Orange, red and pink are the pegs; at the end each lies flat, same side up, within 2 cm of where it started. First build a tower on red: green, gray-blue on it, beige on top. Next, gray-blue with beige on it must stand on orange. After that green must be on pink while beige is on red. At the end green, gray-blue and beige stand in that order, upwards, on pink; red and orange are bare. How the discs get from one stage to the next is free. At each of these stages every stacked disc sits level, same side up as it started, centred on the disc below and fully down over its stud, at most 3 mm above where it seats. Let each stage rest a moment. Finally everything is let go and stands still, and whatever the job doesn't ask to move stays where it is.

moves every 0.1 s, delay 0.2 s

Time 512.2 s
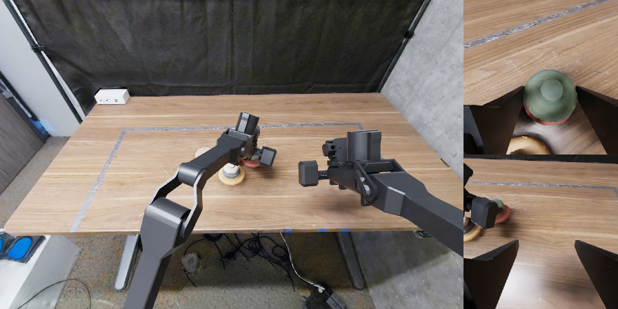C546 R565626352492565576600500510076 L519647390527571565592501460063

L444504498500471499490
L451505499500475499490
L467504499500483499490
L478504499500488500490
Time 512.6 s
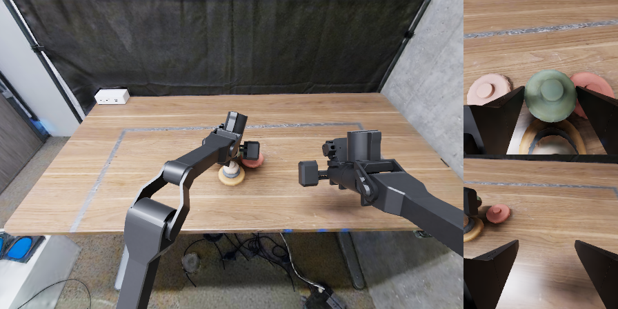C546 R565626352492565576600500510076 L500646390503571570600501494063

L490502499500494500490
L497501499
hold
hold
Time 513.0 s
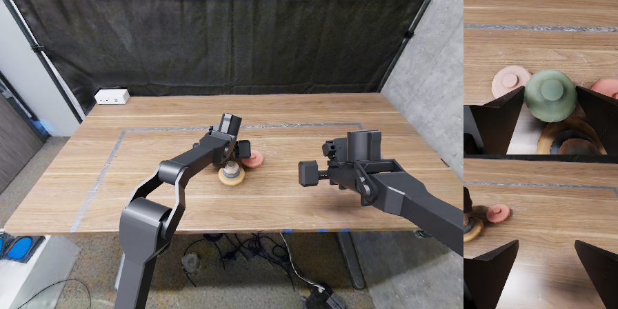C546 R565626352492565576600500510076 L492647390493571570600502509063

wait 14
L490499503
L482499506
L468502509
L462503512
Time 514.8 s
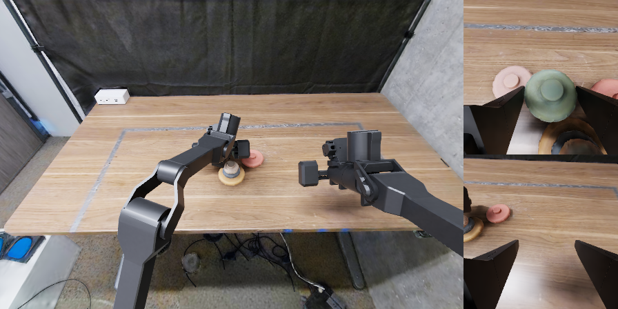C546 R565626352492565576600500510076 L490647390493571570600501509063

L468505510
L476507507
L489508503
L496508501
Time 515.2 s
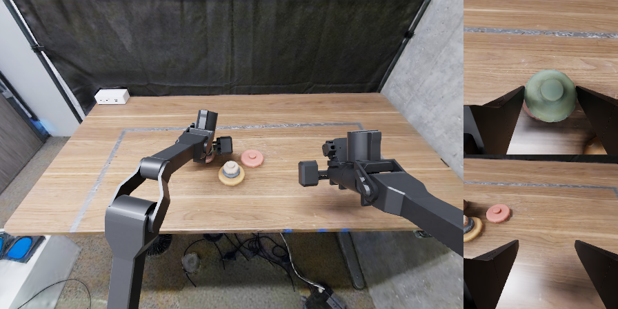C546 R565626352492565576600500510076 L476648395493571570600501510063

L499509501
L501510500
L500509500
L501509500
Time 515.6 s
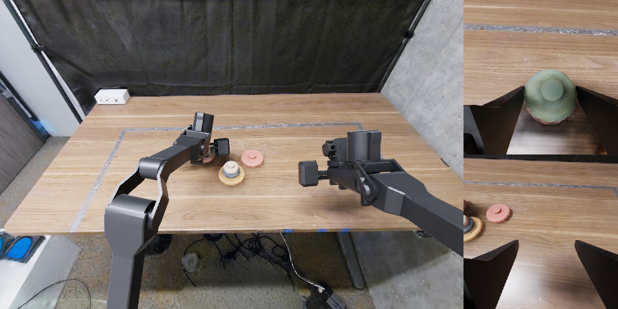C546 R565626352492565576600500510076 L475650395493571570600500509063

L501506500
L501503499
hold
hold
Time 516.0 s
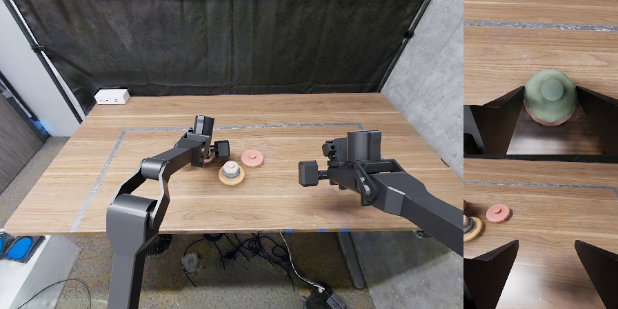C546 R565626352492565576600500510076 L475653395493571570600500509063

L501502500
hold
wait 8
L500500500500500501518
L499500499500500501518
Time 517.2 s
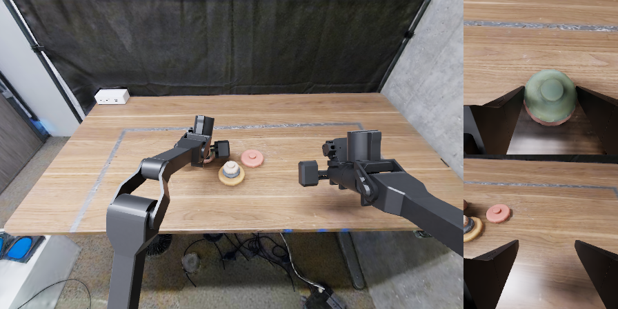C546 R565626352492565576600500510076 L475653395493571570600500509063

L499500499500500500513
hold
hold
hold
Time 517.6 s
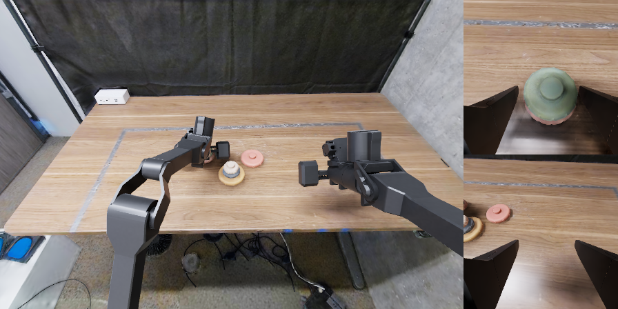C546 R565626352492565576600500510076 L475653395493571570600501509079

hold
L501491499
L501482499
L512472488500506500500
L522468476500513501500
L536476462500520501492
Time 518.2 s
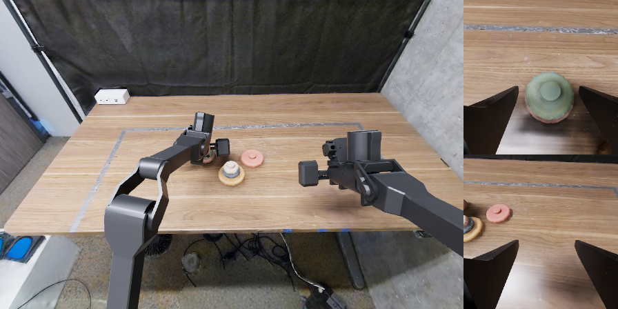C546 R565626352492565576600500510076 L475648394493571570600501508079

L543484455500523501492
L543494456499522500500
L540500459499520500500
L527503471500513501500
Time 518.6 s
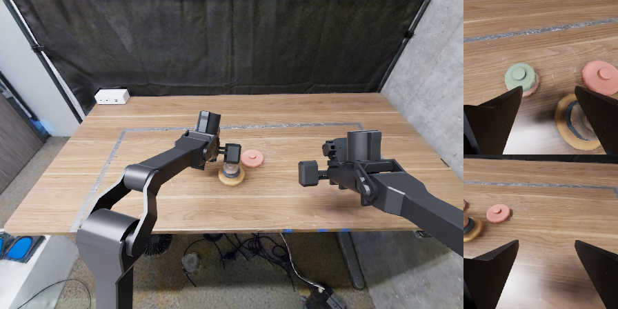C546 R565626352492565576600500510076 L489639379512571569598501481071

L517504481500508501500
L507502492500504500500
L502501497
hold
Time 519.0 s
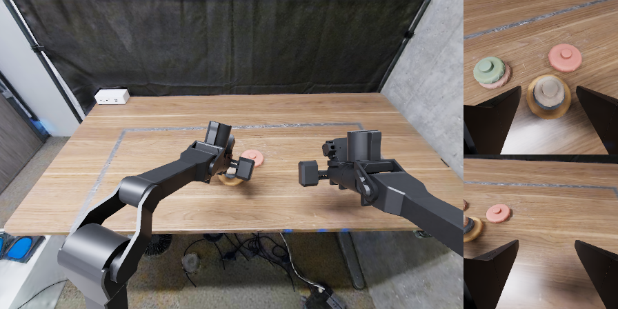C546 R565626352492565576600500510076 L499639369524572566593502464072

hold
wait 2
L501504505
L503507511
L502514510
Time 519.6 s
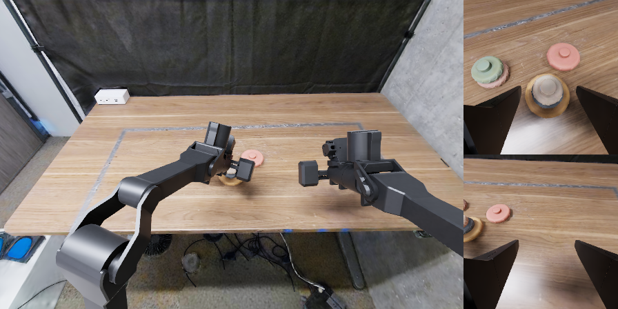C546 R565626352492565576600500510076 L500640369525571565593501463072

L502519507
L501518503
L500514501
L500507500500500500468
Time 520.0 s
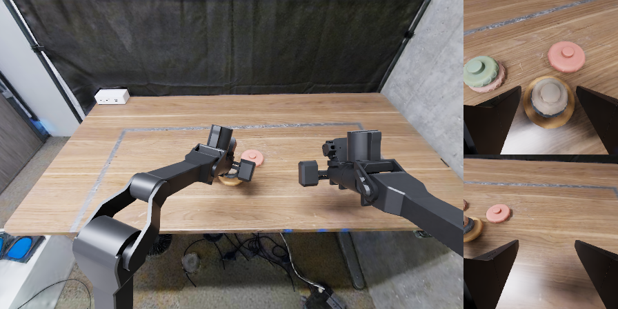C546 R565626352492565576600500510076 L501644372525571566593501464072

L499503500500500500468
L501501499500500500482
L500502499500500500492
L499500500500500500492
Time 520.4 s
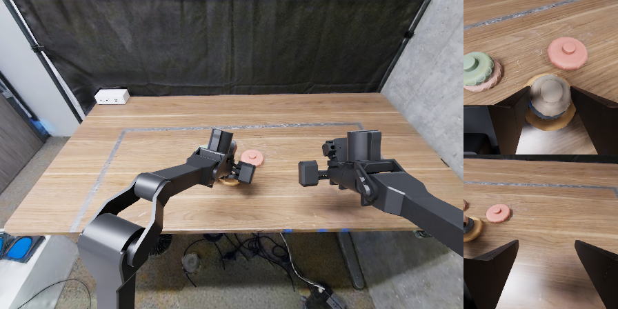C546 R565626352492565576600500510076 L501648372525571565593501463049

L499500500500500500492
L500494500
L499489500
L508482504
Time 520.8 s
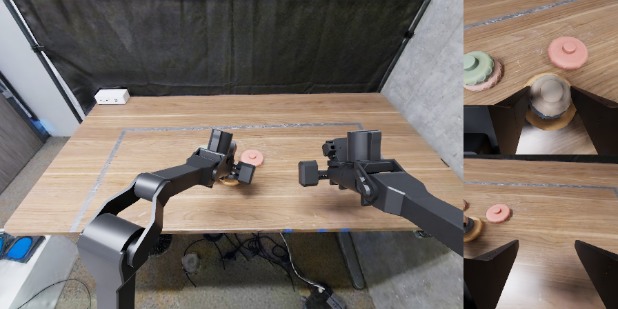C546 R565626352492565576600500510076 L501648372525571566593501463048

L516479508500502500490
L528494513500504500490
L535511517500505500490
L527517513500504500490
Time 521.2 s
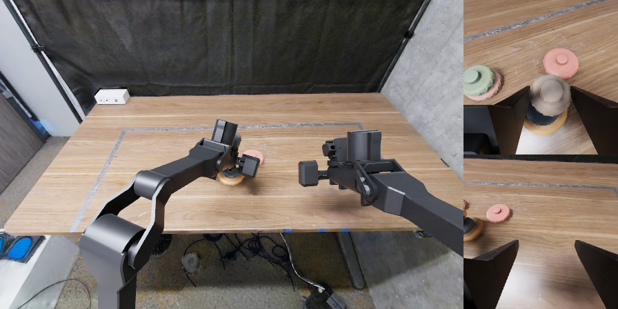C546 R565626352492565576600500510076 L505641374526571565592501461049

L517513509
L506506504
L502502502
hold
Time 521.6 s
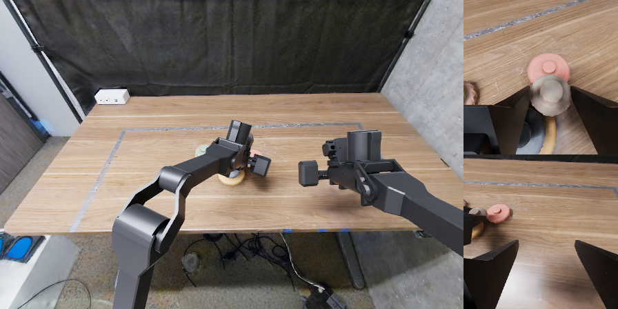C546 R565626352492565576600500510076 L514646378529571564590501457048

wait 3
L504499506
L506499513
L509500521
L512501527
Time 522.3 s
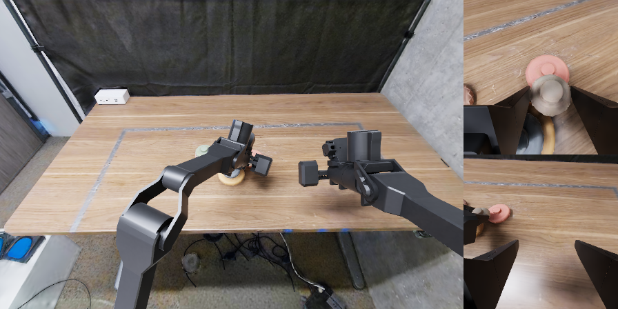C546 R565626352492565576600500510076 L516647380529571564590501457048

L510503523
L508504517
L504506509
L502506504
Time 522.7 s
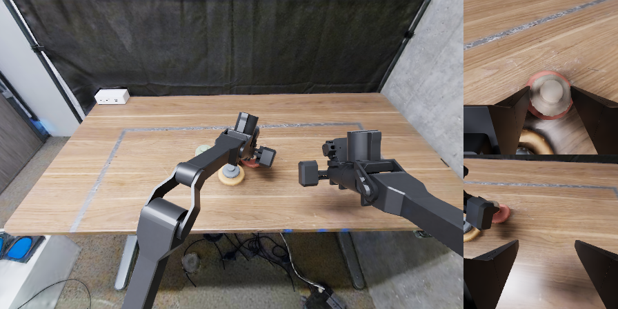C546 R565626352492565576600500510076 L520648389529571564590501457048

L500507501
L500509500
L500508500
L500508500
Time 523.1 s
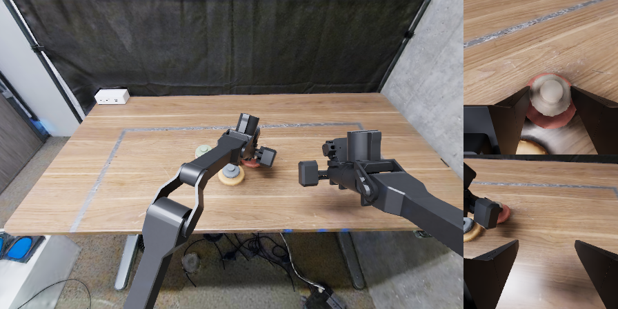C546 R565626352492565576600500510076 L521650391529571564590501457048

L500505500
L500502500
hold
hold
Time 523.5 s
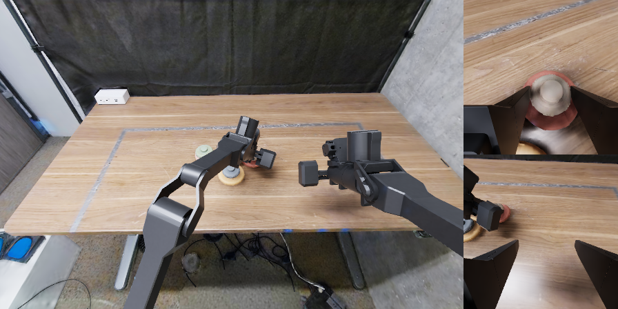C546 R565626352492565576600500510076 L521652391529571564590501457048

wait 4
L500501500500501500517
L500500500500501500517
L499501500500500500512
hold
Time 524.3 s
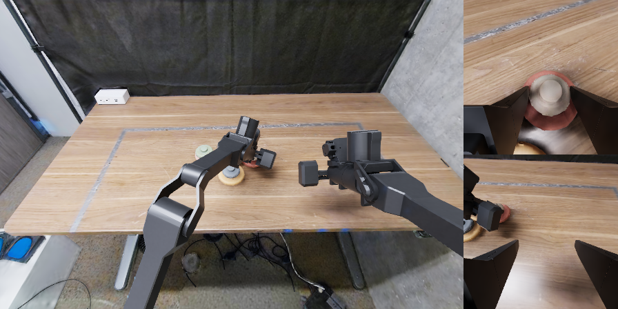C546 R565626352492565576600500510076 L521652391529571564590501457060

hold
hold
hold
L499492500
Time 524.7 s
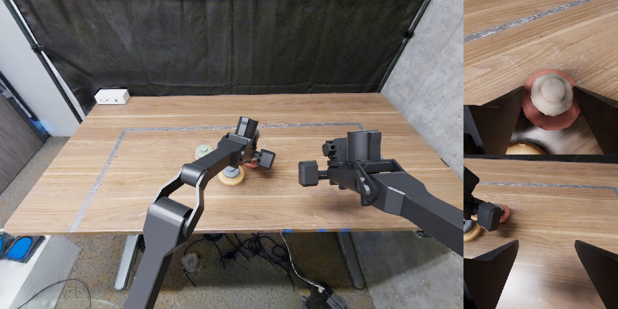C546 R565626352492565576600500510076 L520653391529571564590501457064

L499486499
L491479489500500500506
L482478479500499500506
L470485467499497500512
L463491460500496500508
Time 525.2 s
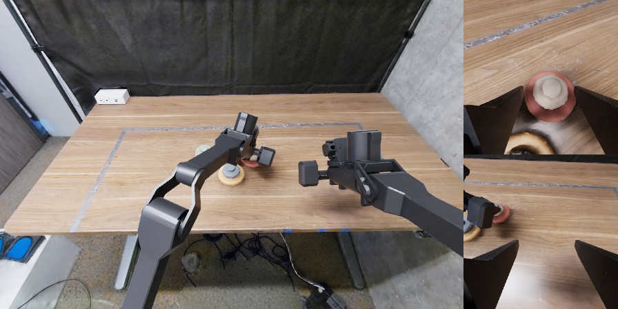C546 R565626352492565576600500510076 L518647388529571564591501458069

L465499461500496500507
L469504466500497500500
L479502477
L486503485500499500500
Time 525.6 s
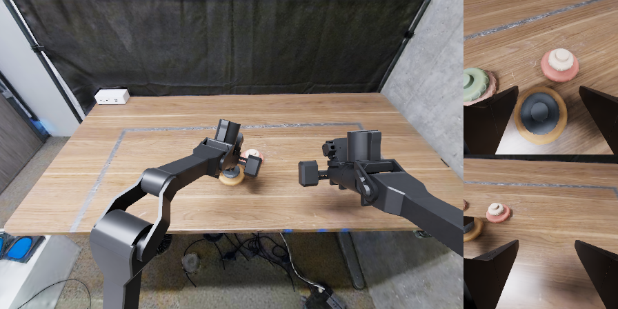C546 R565626352492565576600500510076 L506643375527571565592501461080

L494502493
L499500498
hold
hold
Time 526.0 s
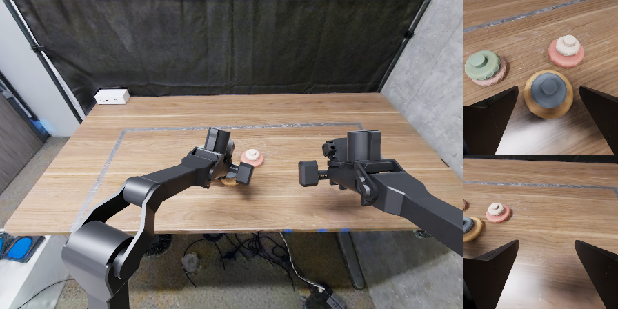C546 R565626352492565576600500510076 L499644369525571565593501464080

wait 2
L502504505
L503507510
L503514508
L503518506
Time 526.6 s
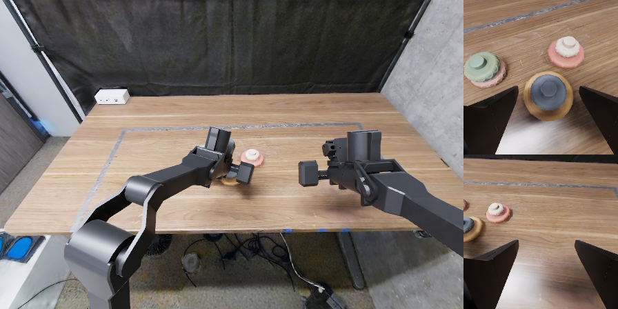C546 R565626352492565576600500510076 L500645370525571566593501463080

L502518503
L500513501
L500506501500500500469
L500503500500500500469
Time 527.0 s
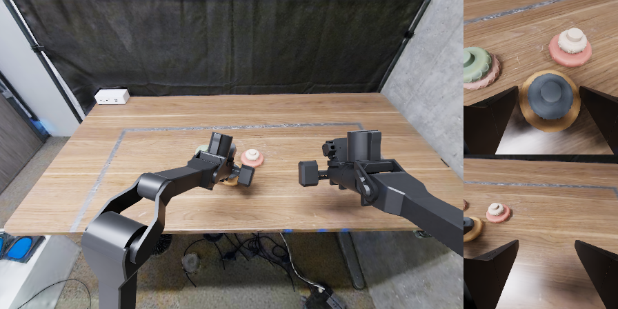C546 R565626352492565576600500510076 L501651372525571566593501463080

L500501500500500500482
L501501499500500500492
L500501500500500500492
L500501500500500500492
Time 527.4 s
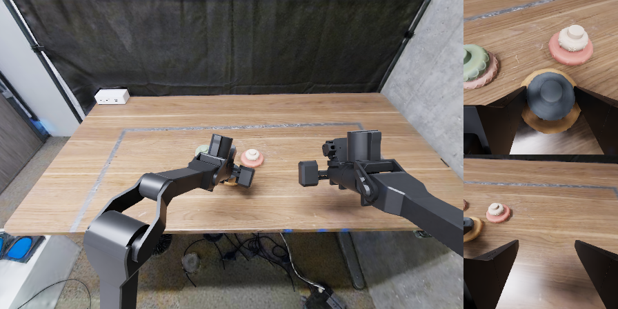C546 R565626352492565576600500510076 L501652372525571566593501463058

L500494499
L500487499
L491477507500496500490
L483470513500492500490
L471479523500488500490
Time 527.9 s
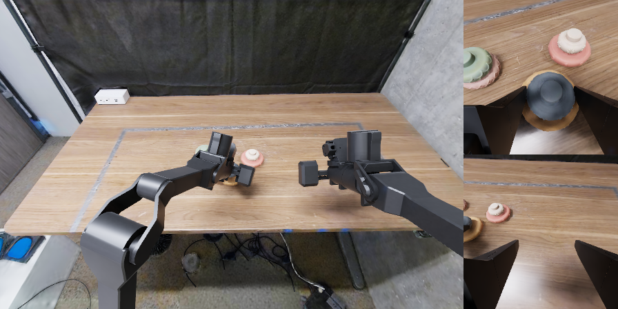C546 R565626352492565576600500510076 L500649372525571565593501464058

L462488531501485500490
L468497525501488500490
L479501516500493500490
L492502507
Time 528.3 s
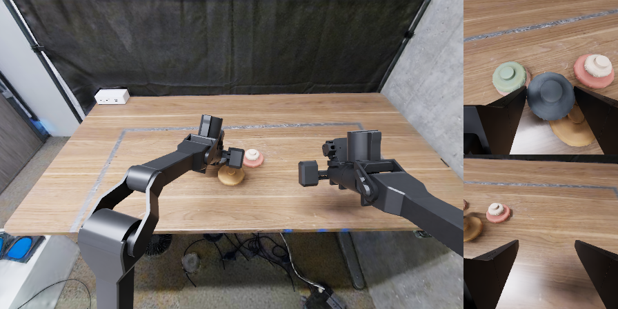C546 R565626352492565576600500510076 L489642382513571569598502480058

L498501503
hold
hold
hold
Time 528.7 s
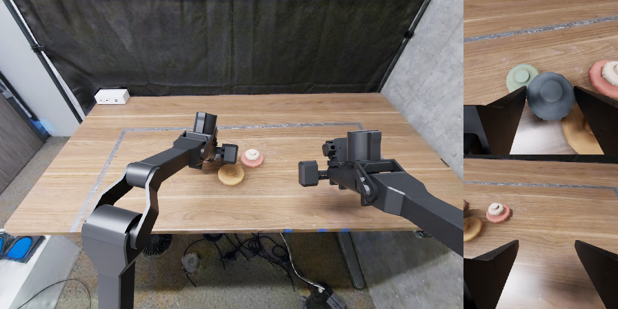C546 R565626352492565576600500510076 L485642384510571570599502484058

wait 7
L495499505
L489499511
L481499519
L477501524
L480503521
L486505515
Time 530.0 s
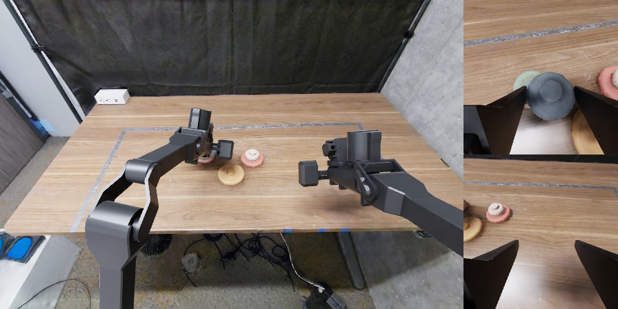C546 R565626352492565576600500510076 L480642390510571570599501484058

L493506508
L497506503
L500507500
L499508501
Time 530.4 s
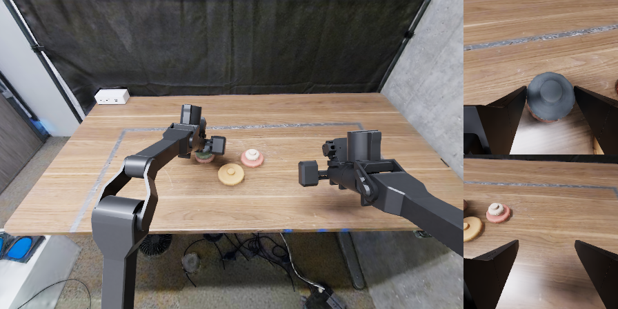C546 R565626352492565576600500510076 L475644395510571569599501484058

L500509500
L500508500
L501505499
hold
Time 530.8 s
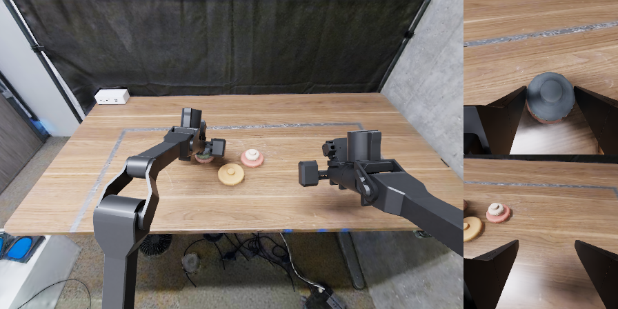C546 R565626352492565576600500510076 L475647396510571569599501484058

hold
hold
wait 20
L500500501500499500518
L500500500500499500518
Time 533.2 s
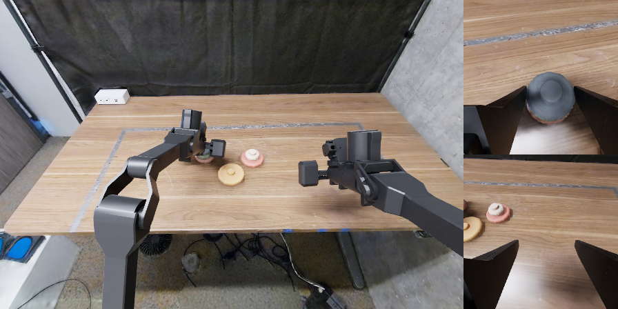C546 R565626352492565576600500510076 L475648396510571570599501484058

L500499500500500500512
hold
L500498501
hold
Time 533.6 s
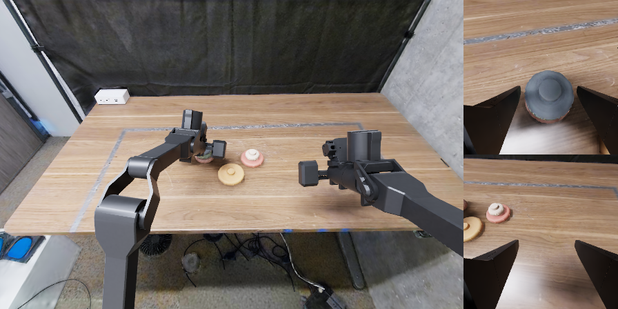C546 R565626352492565576600500510076 L475648395510572569599501484074

L500498501
L500491501
L500483500
L514475498501502500500
